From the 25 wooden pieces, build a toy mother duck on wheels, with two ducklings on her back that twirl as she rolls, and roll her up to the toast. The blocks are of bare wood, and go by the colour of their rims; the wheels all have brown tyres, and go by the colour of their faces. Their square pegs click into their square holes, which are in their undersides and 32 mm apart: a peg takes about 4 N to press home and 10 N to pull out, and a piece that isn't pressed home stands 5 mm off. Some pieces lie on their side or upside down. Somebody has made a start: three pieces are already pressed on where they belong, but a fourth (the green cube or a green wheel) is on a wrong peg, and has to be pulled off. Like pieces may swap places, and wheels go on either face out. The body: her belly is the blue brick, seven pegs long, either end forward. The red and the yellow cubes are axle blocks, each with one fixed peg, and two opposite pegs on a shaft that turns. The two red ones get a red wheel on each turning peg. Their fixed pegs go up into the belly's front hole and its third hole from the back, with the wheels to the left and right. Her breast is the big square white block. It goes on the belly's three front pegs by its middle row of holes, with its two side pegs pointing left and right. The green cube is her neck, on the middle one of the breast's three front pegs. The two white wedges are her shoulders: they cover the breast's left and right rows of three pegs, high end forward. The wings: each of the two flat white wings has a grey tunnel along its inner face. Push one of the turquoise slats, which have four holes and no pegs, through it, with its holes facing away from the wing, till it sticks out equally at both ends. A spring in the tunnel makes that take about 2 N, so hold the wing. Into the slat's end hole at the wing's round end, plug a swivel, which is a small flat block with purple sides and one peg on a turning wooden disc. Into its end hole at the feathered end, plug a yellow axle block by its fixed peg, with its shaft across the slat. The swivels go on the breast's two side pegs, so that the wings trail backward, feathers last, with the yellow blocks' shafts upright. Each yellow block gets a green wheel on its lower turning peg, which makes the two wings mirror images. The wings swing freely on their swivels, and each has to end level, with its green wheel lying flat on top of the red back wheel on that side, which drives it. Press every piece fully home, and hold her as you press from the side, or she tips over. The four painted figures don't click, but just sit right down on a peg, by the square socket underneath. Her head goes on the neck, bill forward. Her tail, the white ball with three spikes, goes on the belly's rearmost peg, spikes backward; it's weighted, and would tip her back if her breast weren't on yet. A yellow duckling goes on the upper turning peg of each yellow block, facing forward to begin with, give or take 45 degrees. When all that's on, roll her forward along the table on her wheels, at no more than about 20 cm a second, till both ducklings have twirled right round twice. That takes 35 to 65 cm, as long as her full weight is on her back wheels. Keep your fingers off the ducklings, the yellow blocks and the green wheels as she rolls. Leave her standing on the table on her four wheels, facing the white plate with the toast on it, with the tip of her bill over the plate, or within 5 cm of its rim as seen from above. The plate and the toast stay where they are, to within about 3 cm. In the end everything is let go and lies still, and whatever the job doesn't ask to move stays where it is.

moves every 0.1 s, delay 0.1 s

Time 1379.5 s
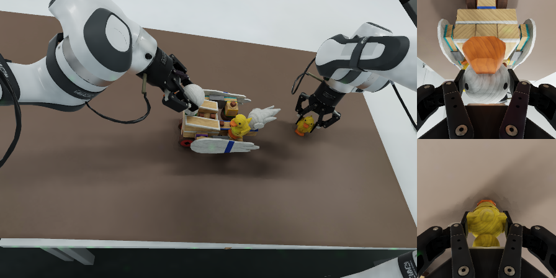C556 R611674381486597479584500446049e608548292 L518634364571570504495500600063e416543268

R500498497499500501460 L498511503
R501498498 L498511503
R502498499 L498511503
R502499500 L498511503
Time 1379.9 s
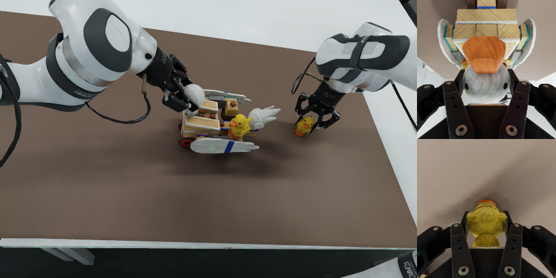C556 R611673380485596478584500446049e608548292 L518634364571570504495500600063e416543268

R502499500 L498511503
L498511503
L498511503
L498511503
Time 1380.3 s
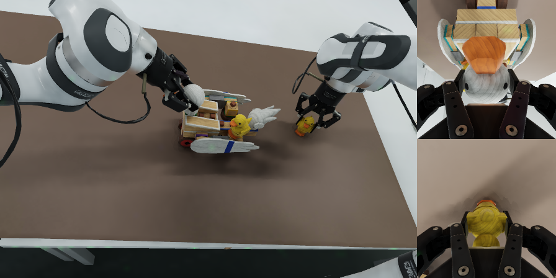C556 R612673380485596478584500446049e608548292 L518634364571570504495500600063e416543268

L498511503
L498511503
L498511503
L498511503
L498511503
R500496499 L498511503
R500492499 L498511503
R498476499500501500490 L498511503
R495462499 L498511503
R489440498501503500490 L498511503
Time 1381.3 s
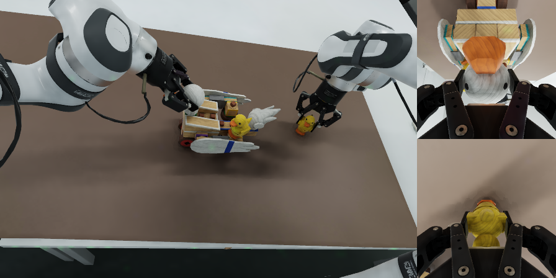C556 R611670381485596477584501446049e608547291 L518634364571570504495500600063e416543268

R484423497501505499490 L498511503
R478412495501506498490 L498511503
R474407494501507498490 L498511503
R471410494501507497490 L498511503
